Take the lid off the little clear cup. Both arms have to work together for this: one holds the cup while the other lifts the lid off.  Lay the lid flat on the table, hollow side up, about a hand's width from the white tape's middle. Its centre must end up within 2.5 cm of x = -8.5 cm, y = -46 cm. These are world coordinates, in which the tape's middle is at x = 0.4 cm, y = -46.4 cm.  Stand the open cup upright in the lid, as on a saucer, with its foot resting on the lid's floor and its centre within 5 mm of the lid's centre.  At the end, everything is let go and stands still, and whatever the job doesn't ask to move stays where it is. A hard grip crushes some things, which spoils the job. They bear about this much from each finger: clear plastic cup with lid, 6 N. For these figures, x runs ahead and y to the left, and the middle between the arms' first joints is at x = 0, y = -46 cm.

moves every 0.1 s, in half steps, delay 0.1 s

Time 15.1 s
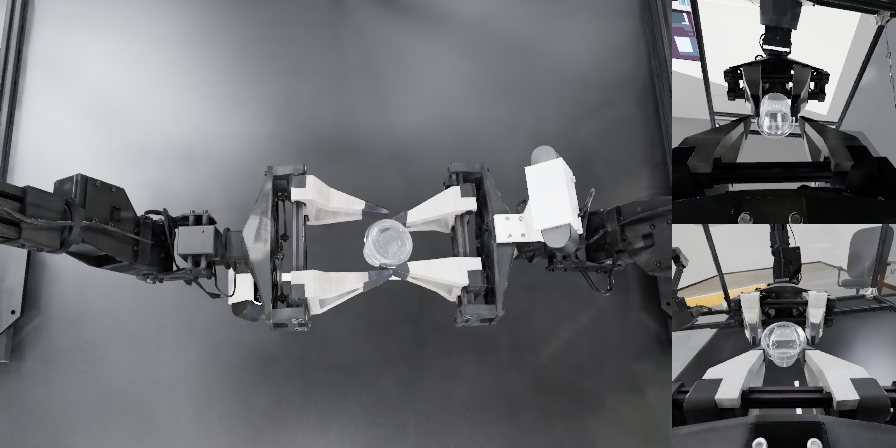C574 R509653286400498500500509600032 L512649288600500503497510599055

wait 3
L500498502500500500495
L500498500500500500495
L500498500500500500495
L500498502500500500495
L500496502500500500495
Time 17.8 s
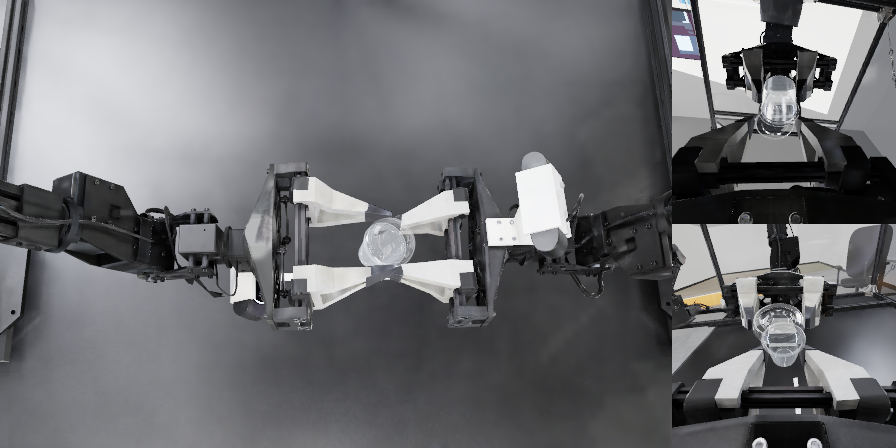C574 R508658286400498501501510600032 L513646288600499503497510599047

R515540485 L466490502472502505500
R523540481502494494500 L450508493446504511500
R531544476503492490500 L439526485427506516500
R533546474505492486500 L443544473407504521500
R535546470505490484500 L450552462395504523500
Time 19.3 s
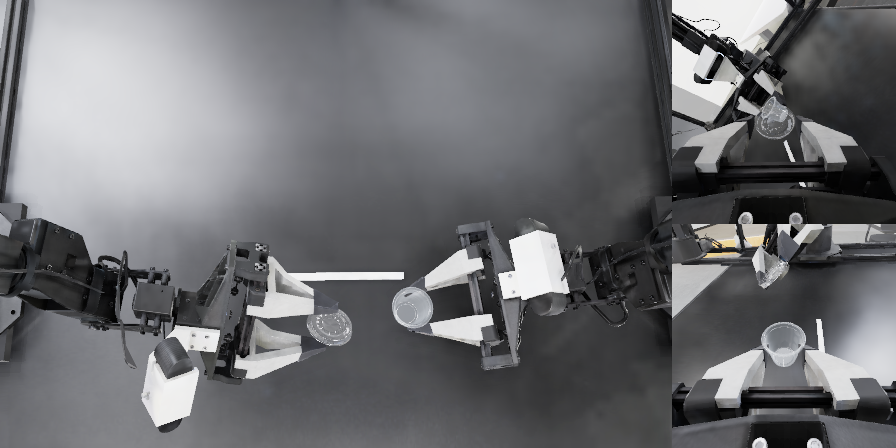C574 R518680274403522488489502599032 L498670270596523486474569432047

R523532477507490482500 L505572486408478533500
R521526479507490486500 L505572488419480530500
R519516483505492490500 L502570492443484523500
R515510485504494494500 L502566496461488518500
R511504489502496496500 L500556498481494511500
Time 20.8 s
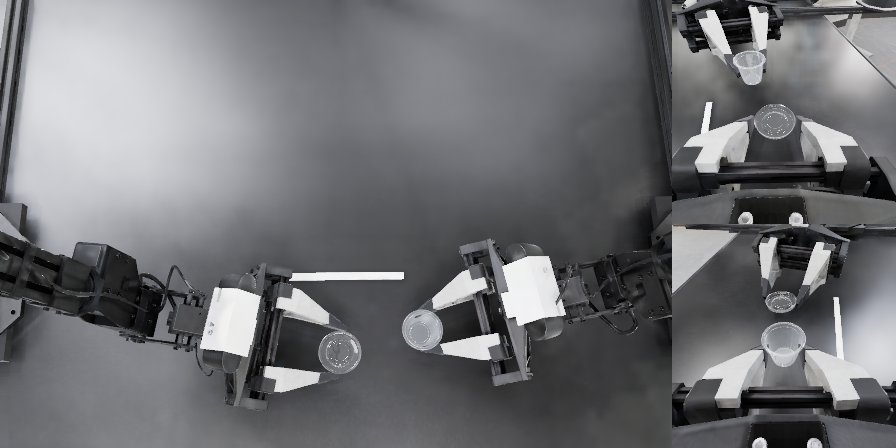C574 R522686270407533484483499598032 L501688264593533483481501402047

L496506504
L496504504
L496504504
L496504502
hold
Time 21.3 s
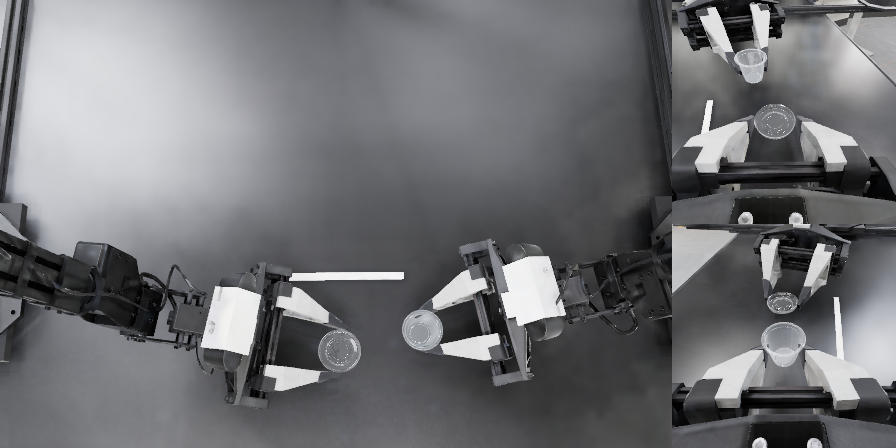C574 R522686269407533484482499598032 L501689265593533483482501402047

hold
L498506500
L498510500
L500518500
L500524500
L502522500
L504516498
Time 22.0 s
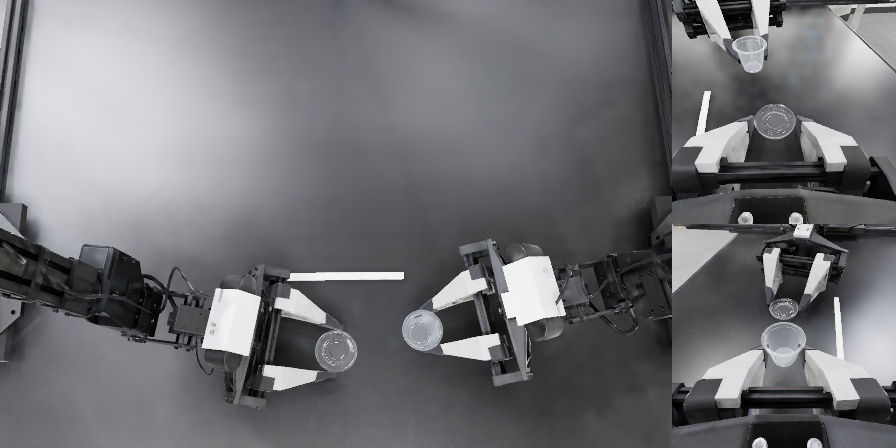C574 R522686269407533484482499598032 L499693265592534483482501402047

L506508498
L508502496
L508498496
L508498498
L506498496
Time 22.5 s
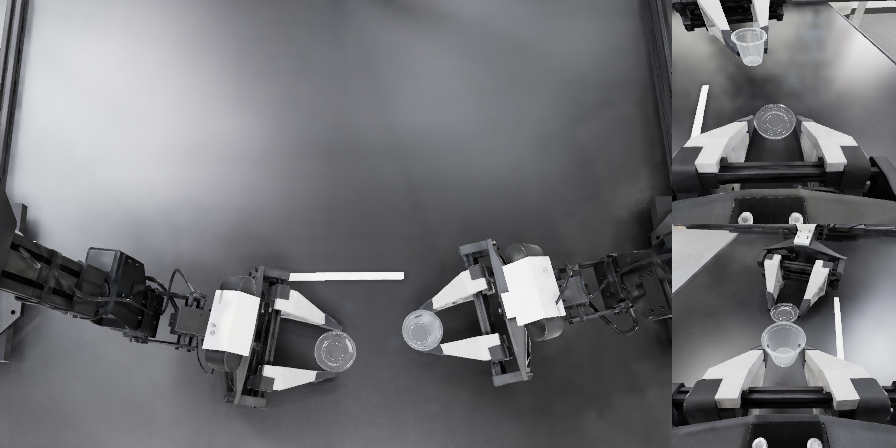C574 R522686269407533484482499598032 L499695265593534483482501402047

L506498496
L506500498
L504500498
hold
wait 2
L500498498500500500517
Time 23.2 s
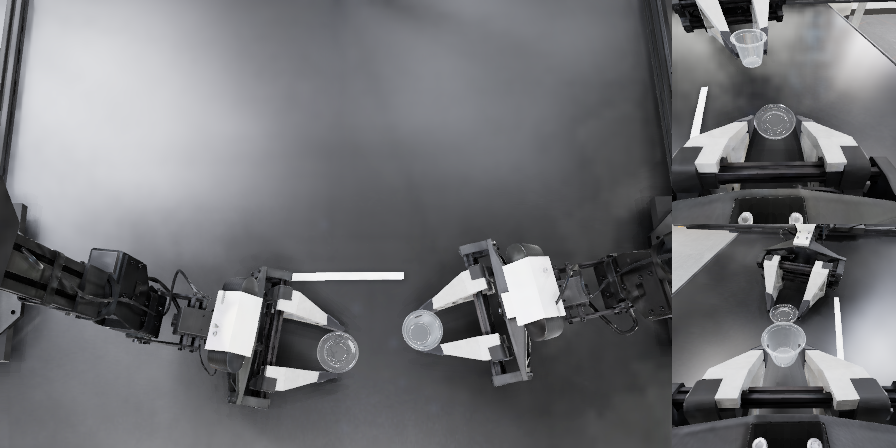C574 R522686269407533484482499598032 L500695265593533483482501402047

L500500500500500502517
L500500500500500502510
hold
hold
hold
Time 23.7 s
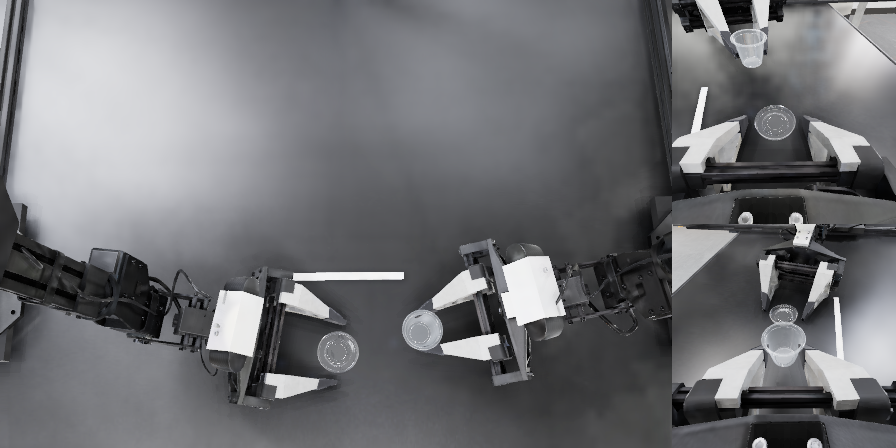C574 R522686270407533484482499598032 L500695265593534483482501402063

hold
R494500496 L492490500
R486498497 L486482501
R460496492 L466466506
R435492485 L450454509
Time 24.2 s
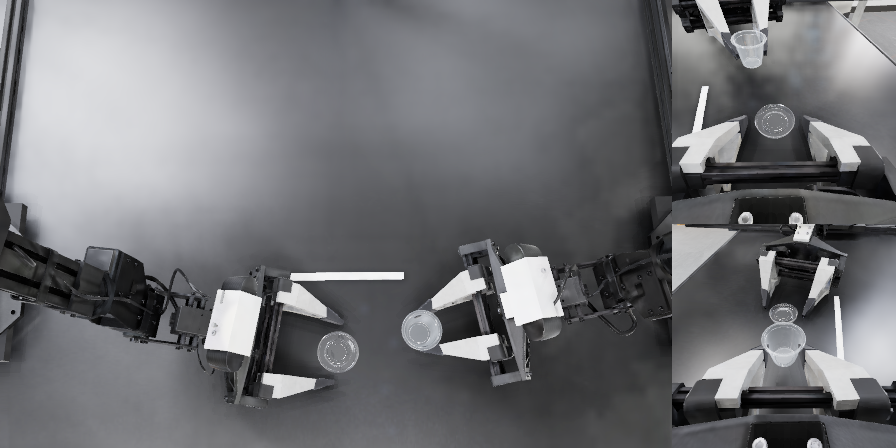C574 R521686269407534484482499598032 L499694265592535483482501402063

R419494482 L438452511
R415502482 L434456511
R421510482 L440464511
R429514484 L448472509
R447512487 L466484504
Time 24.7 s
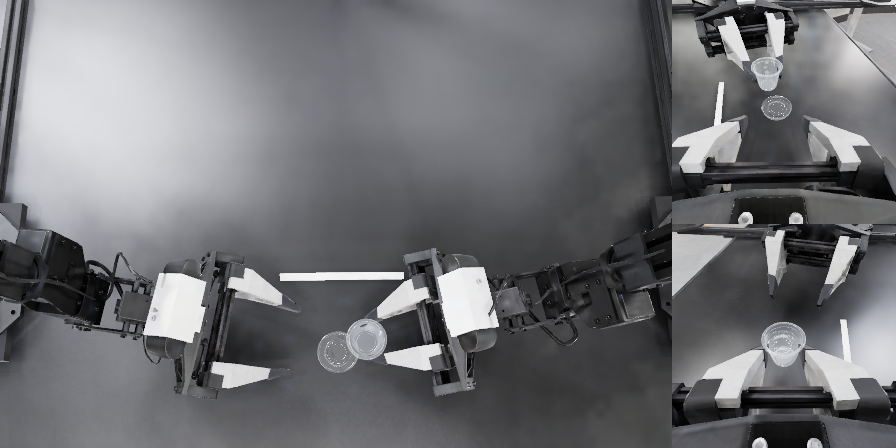C574 R505687267407534484483499599032 L487685268592535483482501402063

R463510490 L482490501
R480504493 L490496499
R486498495 L494498498
R492498494 L496498498
R492498494 L496500498
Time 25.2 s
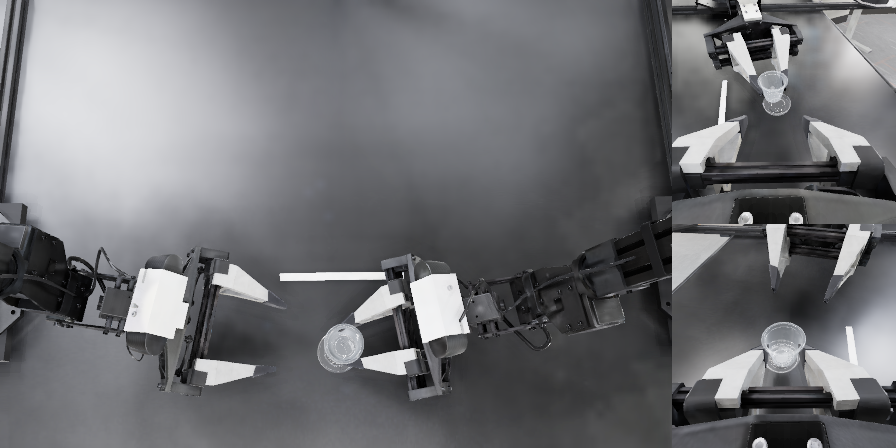C574 R501689266407534484483499599032 L484684268592535483482501402063

R492498494 L494500498
R492498494 L496500500
R494496496
R496498496
R498498496
hold
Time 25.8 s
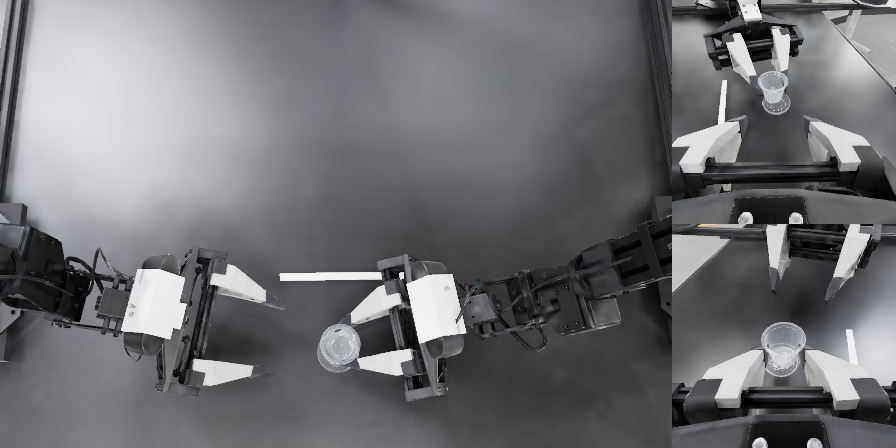C574 R499688266407533484483499599032 L484684268592534483482501402063

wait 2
R500504496
R498510496
R498516494
R498518494
R500514496
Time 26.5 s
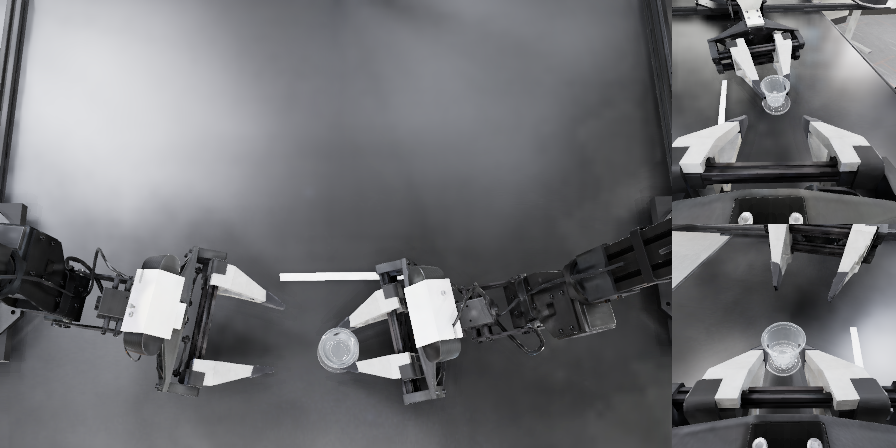C574 R499690265407534484483499598032 L484684268592534483482501402063

R500506498
hold
hold
hold
hold
R500500500500500500523
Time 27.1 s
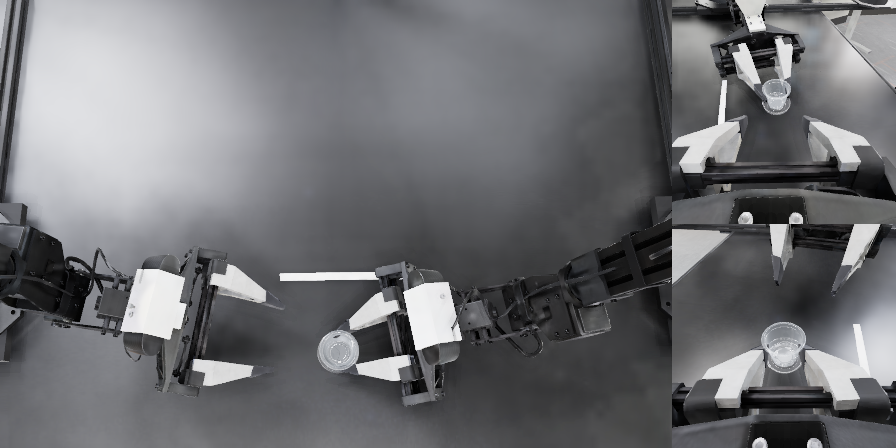C574 R499692265407534484483499598032 L484684268592534483482501402063

R498500500500500500523
R500500500500500500513
hold
hold
hold
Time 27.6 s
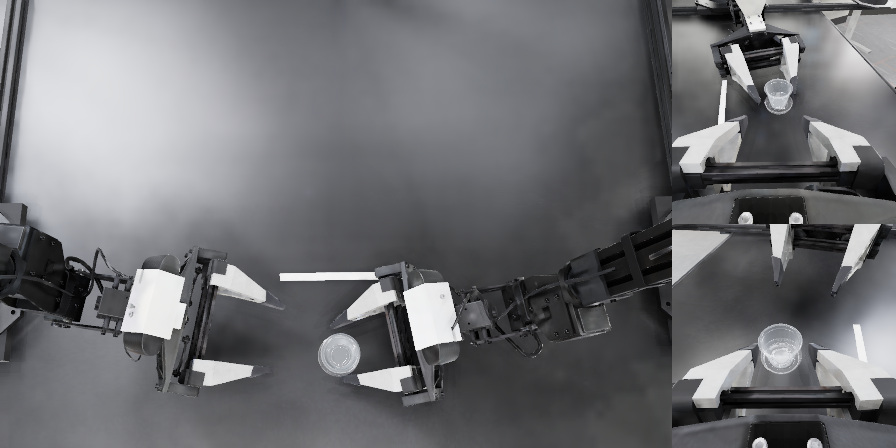C574 R499692265407534484483499598054 L484684268592534483482501402063

hold
R512494501
R522486505
R546472508
R561454511
R565450513
R565452513
R549464510
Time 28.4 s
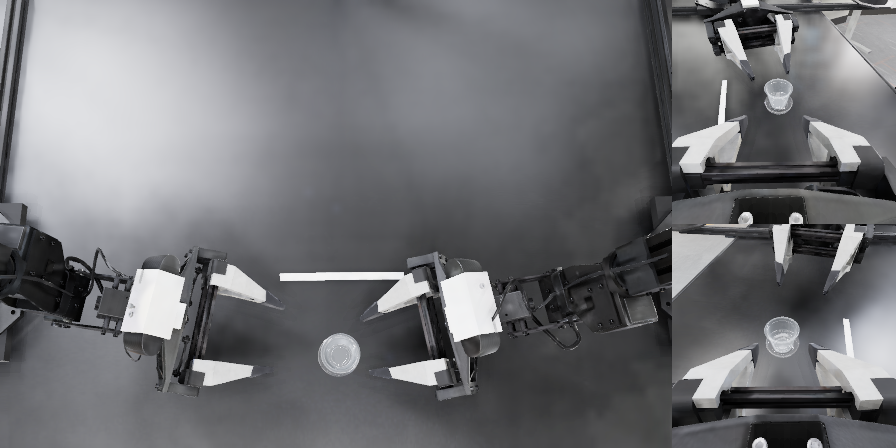C574 R509685266407533484483499598054 L484684268592534483482501402063

R534478508
R522490505
R514496503
R510500501
R508500502
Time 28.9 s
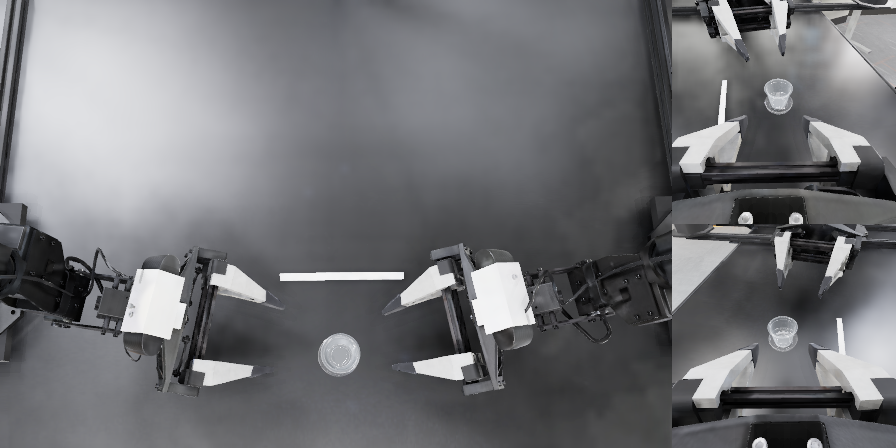C574 R513681267407533484483499598054 L484684268592534483482501402063

R508500502
R508500502
R506500502
R504502502
R504502502
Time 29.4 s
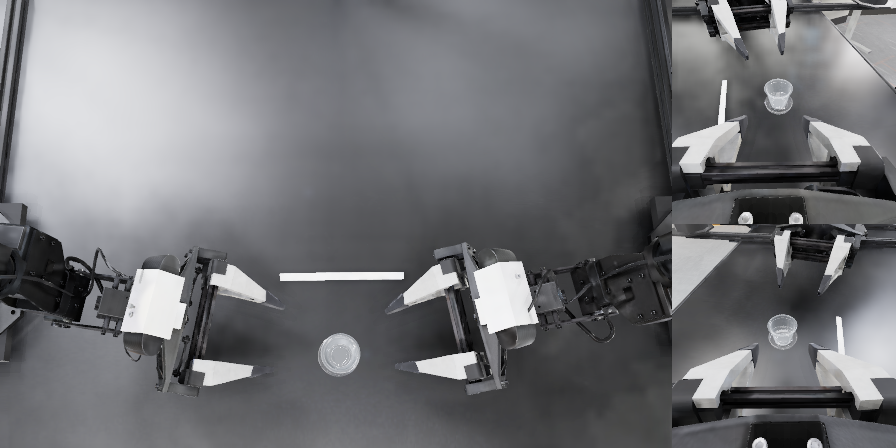C574 R514681267407533484483499598054 L484684268592534483482501402063

hold
hold
hold
hold
hold
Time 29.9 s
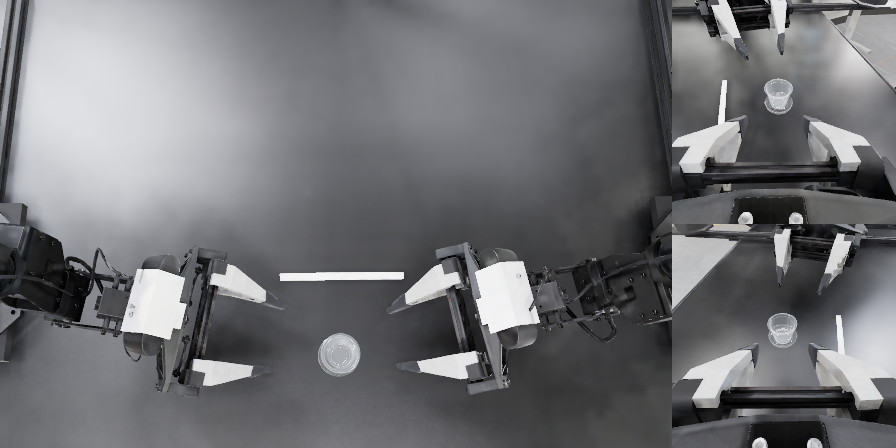C574 R514681267407534484483499598054 L484684268592534483482501402063

hold
hold
hold
hold
hold
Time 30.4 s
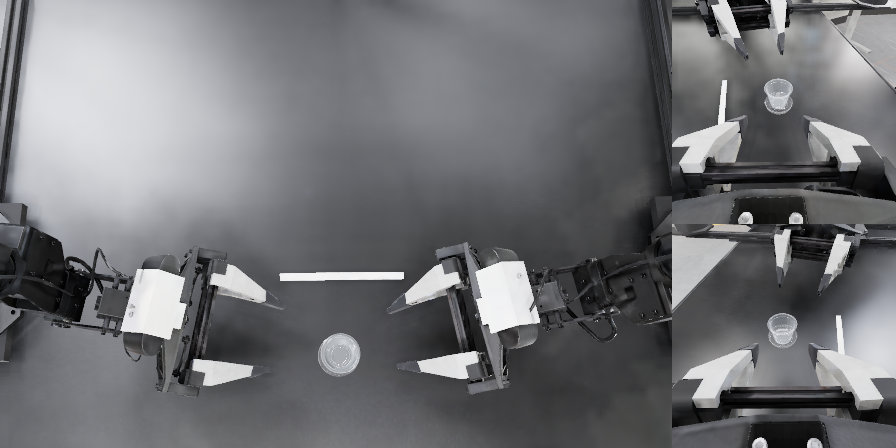C574 R514681267407534484483499598054 L484684268592534483482501402063

hold
hold
hold
hold
hold
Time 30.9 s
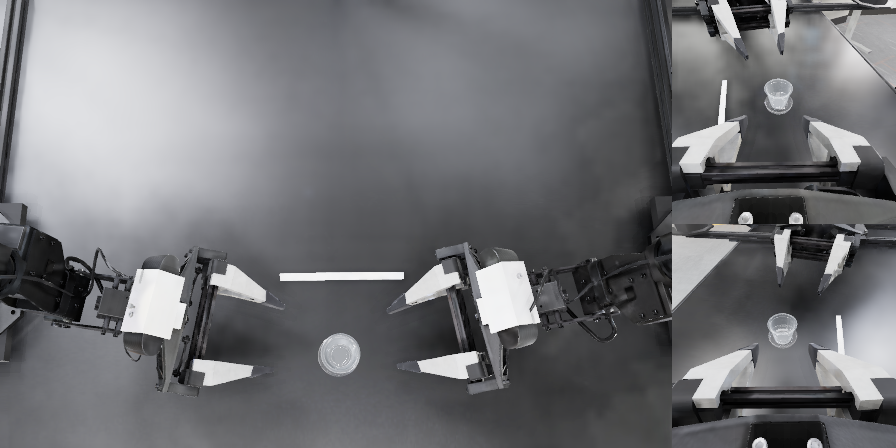C574 R514681267407534484483499598054 L484684268592534483482501402063

done
